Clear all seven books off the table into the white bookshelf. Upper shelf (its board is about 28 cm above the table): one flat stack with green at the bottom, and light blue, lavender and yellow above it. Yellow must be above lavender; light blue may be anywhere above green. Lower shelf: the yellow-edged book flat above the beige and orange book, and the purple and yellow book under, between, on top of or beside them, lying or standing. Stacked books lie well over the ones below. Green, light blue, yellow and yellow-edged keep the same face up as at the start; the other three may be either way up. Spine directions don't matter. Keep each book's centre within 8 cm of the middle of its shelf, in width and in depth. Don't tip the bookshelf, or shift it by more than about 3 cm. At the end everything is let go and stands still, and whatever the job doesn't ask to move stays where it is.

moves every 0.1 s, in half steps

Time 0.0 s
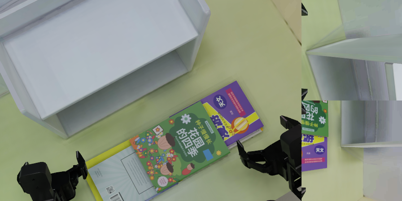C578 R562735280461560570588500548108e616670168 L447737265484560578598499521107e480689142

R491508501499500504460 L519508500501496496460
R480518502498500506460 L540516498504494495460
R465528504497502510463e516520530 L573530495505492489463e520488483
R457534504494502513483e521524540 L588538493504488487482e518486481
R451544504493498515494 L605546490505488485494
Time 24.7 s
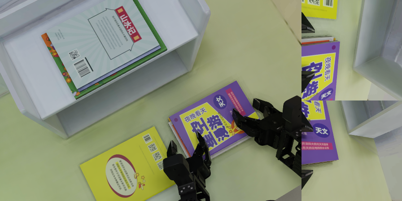C578 R564769299448555565585529544064e632682209 L526769278494554584589465528064e481700174

R492500498 L506498502e488502513
R490500497 L507498504e487502517
R485500493 L508498507
R483498493 L507500504
R480498490 L517498505
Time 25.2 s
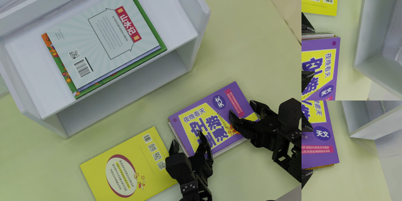C578 R562769297448555566585529543064e631682209 L527769279495554584589465528064e480700177

R475498486 L524496509
R476496484 L526488510e500500521
R469490478 L533478510e494500521
R469482478497496503500 L535468509502508499500
R469476478498496506500 L535460509504508495500
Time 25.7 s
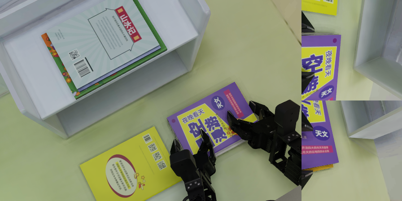C578 R561767297451556567587526541066e631682208 L528768279491556583589468531067e479700180

R470466481498494506500 L534446510506506494500
R470458481498494506495 L535440509506506494505
R472470483498494506505 L534452510506508494500
R472488481496494507500 L535468509506508494500
R473496479496494507500 L535476509506506495500
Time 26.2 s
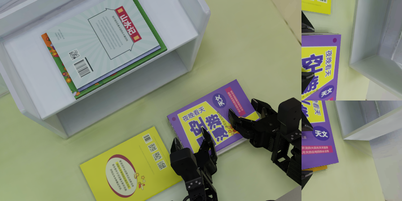C578 R561762297451555568587526541067e634680207 L528763280491556583589468531067e476700179

R471496479496494505500 L535476509506506495500
R470494481498494506500 L535476509506506494500
R470494481498494506500 L535476509506506494500
R472496481498494506500 L535476509504506493500e501500509
R473496479496494505500 L535478509504508493500e501500509
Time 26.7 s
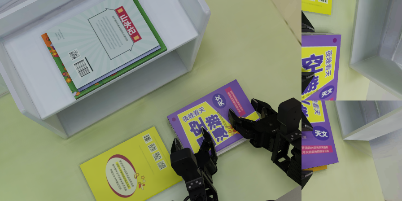C578 R561762297452555568587526541066e634679207 L528763279491556582589468532067e476700180

R471496479496494505500 L534476510506508494500
R471496479496494505500 L535476509506508494500
R472496481498494508500 L535474509506506494500
R472496481498494508500 L535474509506506494500
R473498479496494505500 L535476509506506494500
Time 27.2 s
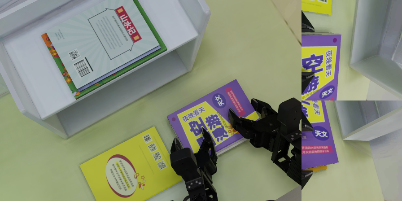C578 R561762297451555568587526541066e634679207 L528763279491556582589468531067e476700180

R473498479496494505500 L535476509506506494500
R473498479496494505500 L535476509506506494500
R451498477496494505500 L513478506506504495500
R429500472496494505500 L491480501506502495500
R393498467498492508500 L457486497505496497500
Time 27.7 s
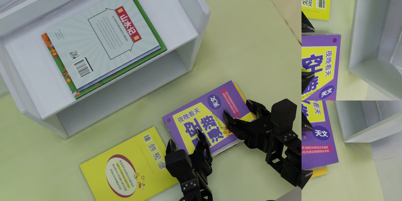C578 R557762296452556568588525541066e632681207 L525763279490556582589468532067e474700179

R375498464498490508500 L439490494505492497500
R357500461495490509500 L421490493502490499500
R349502460496492507500 L412490492502490499500
R345500474498492508500 L406488507504490499500
R345500486496490507500 L406488520504492499500
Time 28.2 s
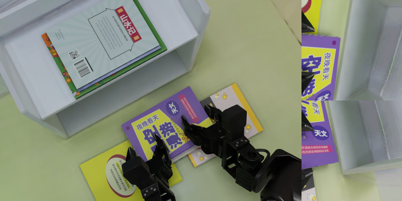C578 R530764293450555567587525543066e617691208 L498766275478557579586472544067e461698173

R355498515496492507500 L416486550505494497500
R363496538498492508500e404534548 L423484573505496497500
R381496562498492506500 L441482599507500498500
R392496574498492506500 L451484613507504498500e505504554
R408492576498494506500 L468482613507504496500e516504557
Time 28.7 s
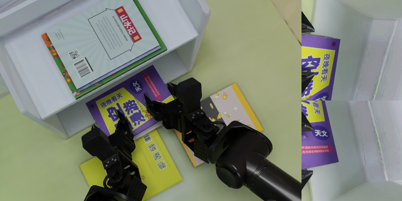C578 R505766310449556566586526544066e594698223 L472767292472557578583474549066e455696181

R416492571498494508500 L477482604506504495500
R428492558498494508500e448492576 L489484591506506495500
R435490549498496506500e457486573 L496482580506506495500
R443494531501492502500 L509490561506506495500
R449496518501494504500 L514492550506506495500
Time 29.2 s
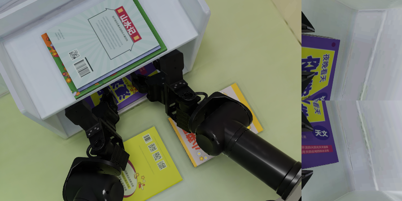C578 R496767326449556566586527544065e583696239 L463768308472556578583474549066e456696193

R456502499498494506500 L519498533506504495500
R462504493498494506500e484492524 L526500525506506495500
R472502489499494504500e495492524 L528498517504506495500
R476500491499492502500 L525496514504506495500
R485498493499494504500 L519498508504506495500
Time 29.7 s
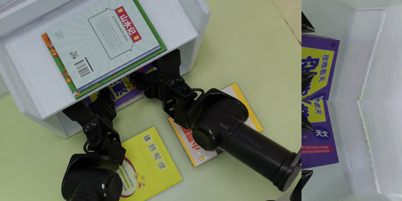C578 R494769328449556565586527544065e581695243 L461769311471555578583473549066e457696196

R492498498499494504500 L510498501502506494500
R499498502 L503500497501504496500
R505498506e515494519 L496500493
R508490507e521492521 L494492494
R510484507 L492486493e473494492
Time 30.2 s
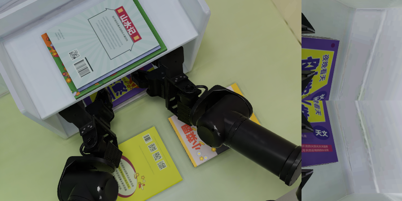C578 R495768329446555563584529546062e584694246 L460768310474555580583471547062e455695194

R506488506 L493490496e480494496
R502496501500500500514 L500496500500502500514
R502502499 L504498501
R502502501500500500495 L502498501500502500496
R504502501500500500488 L500500500500502500488
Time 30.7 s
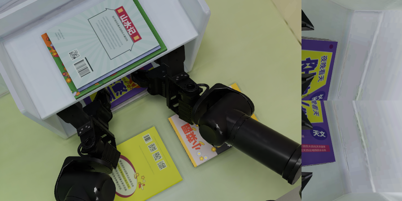C578 R496767330445555563583529547071e585694246 L460767310475555580583471547072e453695194

R504502501500500500491 L500500500500500500490
hold
hold
R504502501
hold
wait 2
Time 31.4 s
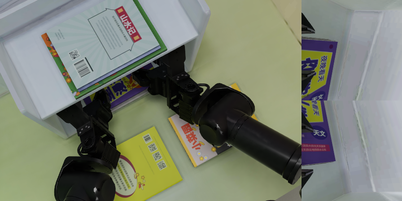C578 R496767330445555563583529547063e586694246 L460767310475555580584471547062e453695193

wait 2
R508496486 L508496486
R515492471 L515492471
R527494446 L529494446
R535494427 L538496430
R547500408 L552500411
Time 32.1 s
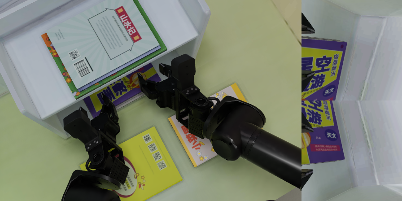C578 R503765319446554564584529546063e597695240 L466765299474554580583471547062e452695185

R550498398 L555500402
R563500402 L569502404499504498500
R571500411 L577502411499506498500e524504434
R593500443499502498500 L593502441501510498500e539508455
R604500467 L605504463499510498500
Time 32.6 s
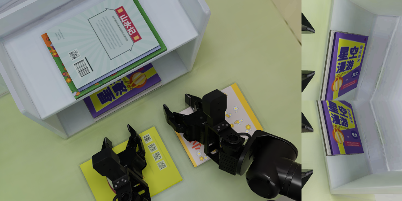C578 R521764300446555564584529546063e617691228 L485764280478554581585470543062e456696171

R614498491501502496500 L613500484499512498500
R614500497 L614502491499516498500
R613498499e564458476 L612502495501516498500
R613498499501502498500e558458474 L611500494501514498500
R605500499 L602500494499512498500
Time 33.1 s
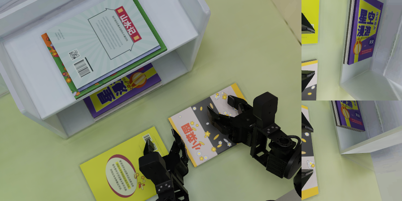C578 R549764299447555565585528546063e633681223 L512764278489554583589469532062e468699173

R593500497501502496500 L589500496498512499500
R571500499 L568500498499510502500
R557500499 L555502498500508500500
R537500501 L537504497
R527502502 L525500499500504500500
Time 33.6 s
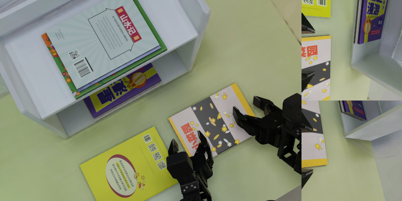C578 R564764299448556565585526545063e640674222 L527764278494555584591469527062e475700176

R510500501 L511500499
R506500502 L504500499
hold
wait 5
R498518501 L499520502
R496538501500502500500 L501538504500502500500
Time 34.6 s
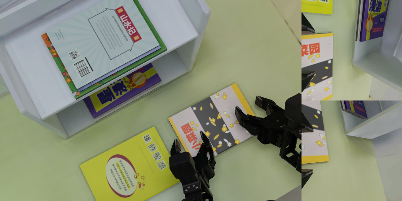C578 R565766299449556565585526545063e640675222 L528766278495554584592469525062e476700177

R492534498 L499536504
R492524498 L495524503
R496514501 L497512503
R496508501 L497508503e495500515
R494502498 L501502504e492500519
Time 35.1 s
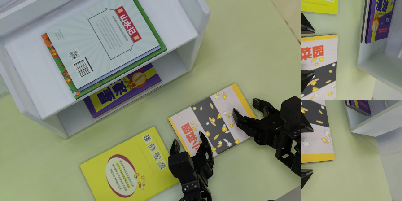C578 R565771299449556566586526544063e636679221 L528770279495554584591468525062e479700179

R492500498
R487500494 L504502501
R485500493 L505502504
R477500487 L515500507
R474500484 L523500507
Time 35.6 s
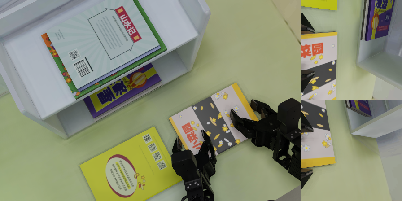C578 R563771298450556566586525544063e635679220 L530771280495554584592469526063e479700182

R474496484 L523492507
R468490480 L525486506e499500518
R467482477 L526476504e489500515
R467478477499494504500 L528466504502506499500
R471468479499494504500 L527452506503506497500
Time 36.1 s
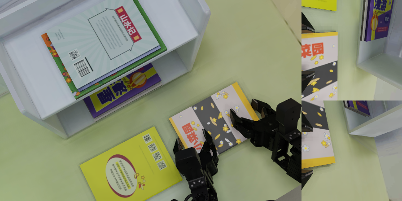C578 R563769298452556568588523542064e636678220 L530770280492556582592472528064e478700184

R470458481498494506500 L527444508506504494500
R472472481498494506500 L527456508506504494500
R473490479496494505500 L527472506504506495500
R473498477496496505500 L527480506504506495500
R471496479496496505500e495506488 L525480508506504495500
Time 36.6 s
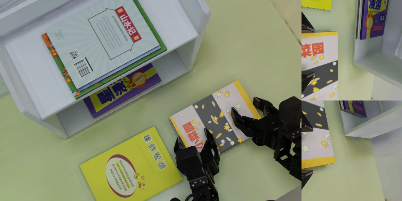C578 R563764298452556568588523543065e639675221 L530765280492556582592472528065e475700183

R471496479498494506500 L525480508506504495500
R471496479498494506500 L525482508504504495500
R473498479498494506500 L527482508504504493500
R473498479496496505500 L527482508504504493500
R473498479496496505500 L527480508504504495500
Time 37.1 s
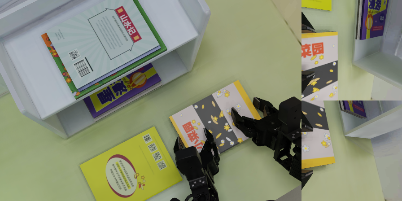C578 R563764298452556568588523543065e639676220 L530765280492556582592472528065e475700183

R472498481496494505500 L527480508504504495500
R472496481498494506500 L527480508504504495500
R472496481498494506500 L527480508506504494500
R472496481498494506500 L527480508506504494500
R472498481496496505500 L527480506504504495500
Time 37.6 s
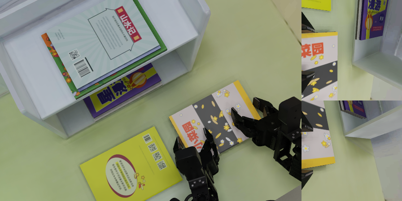C578 R563764298452556568587523543065e639676220 L530765280492556582592472528065e475700184

R472498481496496505500 L527480506504504495500
R472496481498494506500 L527480506504504493500
R472496481498494506500 L527480508504504493500
R472496481498494506500 L527480508504504493500
R472498481498496506500 L527480508504504495500
R472498481498496506500 L527480508506504495500
R473498479496494505500 L527480508506504495500
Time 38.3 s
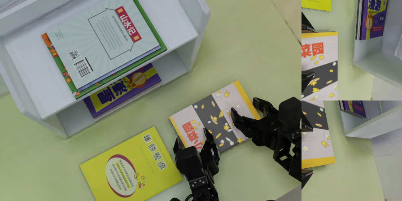C578 R563764298452556568588523542065e639676220 L530765280492556582592473528065e475700184

R473496479496494505500 L527480506504504493500
R472496481496494505500 L529480507504504493500
R472496481498494506500 L527480506504504493500
R472496481498494506500 L527482508504504495500
R453494477498494506500 L507480504504502495500
R435494474498494506500 L489480501504500495500
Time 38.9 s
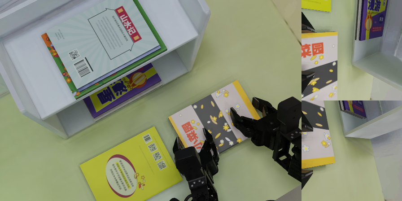C578 R561764298452556568588523543065e638677220 L528765279491556582592472529065e474700183

R404490466496494505500 L457480495503494497500
R388488464496494505500 L442480493503490497500
R369484462498492508500 L425478492505488497500
R364484461498492508500 L417478489502488499500
R358482465498492508500 L412478494502488499500
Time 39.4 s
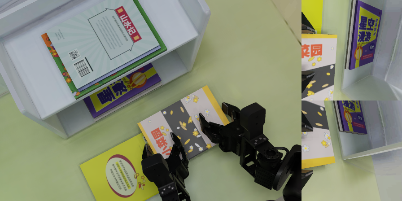C578 R539763294452556567587522543065e628685220 L506763276481556580589475539065e462698177

R358480471498492508500 L412476500502488499500
R361482489498492508500e419546498 L414478520503490497500
R365486505498492508500e410544506 L418480536505492497500
R377486532498494508500 L428478564507496498500e480494511
R387488549498494506500 L440480582505498497500e491498522
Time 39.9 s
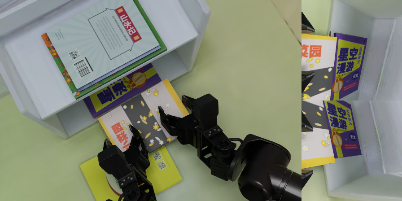C578 R516761299451556567587523545065e612694222 L483762280472557578585477547065e452695175

R397490563498494506500 L450484596506500495500
R407492572498494506500 L458486604506502495500
R418492569498494506500 L472486600505502497500
R424490563498494506500 L478484594505502497500
R435492549498494506500 L489486578506504495500
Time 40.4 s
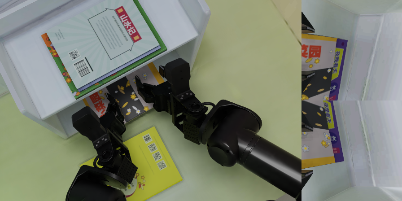C578 R501762319451556566586523545065e594697236 L467763300470557577584477549065e451695188

R440492540498494506500 L492486569506504495500
R449496524498496506500 L503492553504504495500
R454498513499496504500 L508496542504504495500
R463504499499494504500e481492528 L517500528504504495500e521504515
R466502494498494506500e488492526 L521502521505504497500
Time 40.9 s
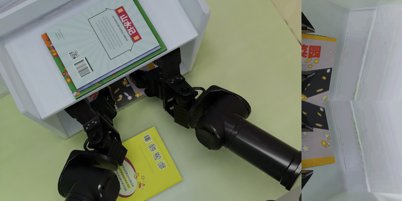C578 R495763329450556566586524544065e585695243 L462764311470556577584477549065e453694195

R472504487499494502500 L522502511504504495500
R477500487499494502500 L519500506504504495500
R482498490499494504500 L510496503503504497500
R487496496499494504500 L502498501
R494496500e509492517 L497498497
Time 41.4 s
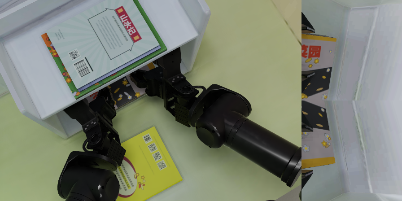C578 R495765329449556565585525545064e585694245 L461765311472555578585475547064e453695195

R501494504e514492521 L491498495
R505488506 L489490495
R506482506 L487484494
R501486502 L491490495
R498494499 L497498497
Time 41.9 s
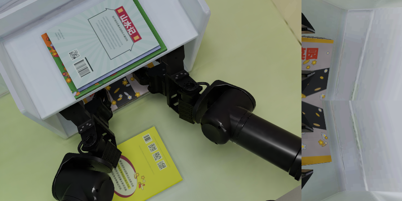C578 R496762330448555565585526547063e589693248 L460763310473555579585475546062e451694192

hold
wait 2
R507496485 L504496487
R513492472 L512492474
R525494451 L525492451
R532494435 L536494436
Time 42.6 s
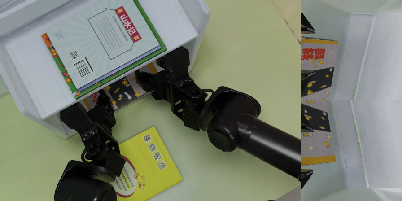C578 R499760326448555565585525546063e594694245 L462761305473555579584475547062e450694189

R543500415 L548498418
R548500406 L553498409
R545502399 L551502401
R542502398 L547504399e511498422
R524508392 L527508397e506492420
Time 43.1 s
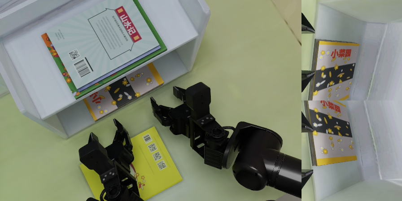C578 R511760302448555565585525546063e611693232 L474760281473555579585474546062e449693171

R512512391501500498500 L507512394496500499500
R496514390e506506431 L486514393
R489514392499500498500e496506430 L484514395498502501500
R489512405 L484514403
R488510417500502500500 L486514414498502501500
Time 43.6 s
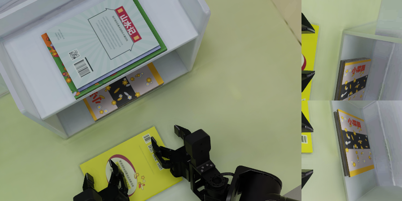C578 R511762277450556566586523546063e613694218 L470763256473556579585476546062e445688155

R489510434 L491510434499502502500
R490510445 L491508447e500482465
R496506465 L494506465498502501500e502488473
R495504475 L493504475
R498502487 L497498491
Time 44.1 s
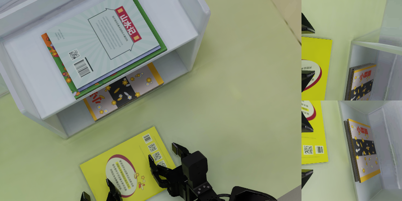C578 R509764268450556566586523545063e611694212 L469765246473556578586478546062e444684149

R498500493
hold
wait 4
R498520499501504498500 L501520504502502501500
R499540498 L501540509500506500500
R499538498 L500540506
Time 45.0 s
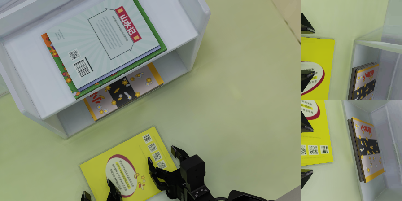C578 R509768267452556567587522544063e609695211 L469768247475556579587477543062e445685149

R501526502 L499526504
R499514504 L502516501
R499508504 L502512501
R497502503 L504506501
R495502503 L506504502
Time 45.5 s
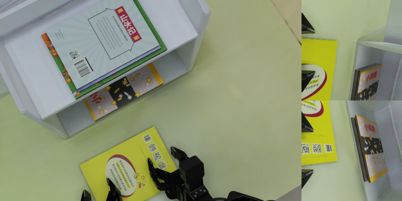C578 R509771266452556567587522544063e606696211 L469771247475556579587478543062e447687151

R494502500 L511504503
R490500497 L513504504
R484500491 L522502504
R479500487 L527502506
R477496487 L529498507
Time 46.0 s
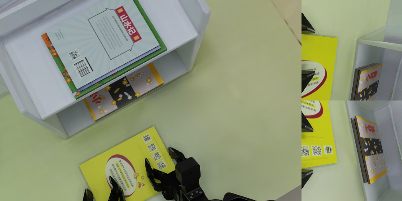C578 R507772266453556569588521543064e604696210 L470772248473556578587479545063e449688151

R474492484 L533494508
R474482482e498502512 L536484507
R475474480e504500514 L536476507503504497500
R472460481498494506500 L533462508504504495500
R472452481498496506500 L531456507504506495500
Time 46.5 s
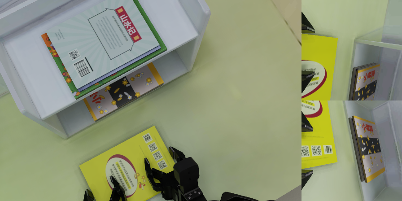C578 R507768267456557570589519541065e606696212 L471768248471556578587480546065e448687151

R472464481498496508500 L531468507504506495500
R473480477498494508500 L532484505502506494500e509500492
R473488477496492505500 L532492505502506494500
R473488479498492506500 L529490509504504495500
R473490479498494506500 L530490511504504495500
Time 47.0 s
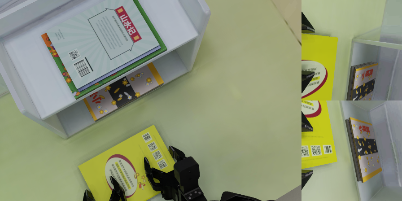C578 R507766267456556570589519541065e607695212 L471766248472557577587481546065e447686149

R475490480498494506500 L530492511504504495500
R473490479496494505500 L529492509504504495500
R473490479498494506500 L529492509504504495500
R473490479498494508500 L528490511504506495500
R473490479498494508500 L528490511504506495500
R473490479496494505500 L528490511504504495500
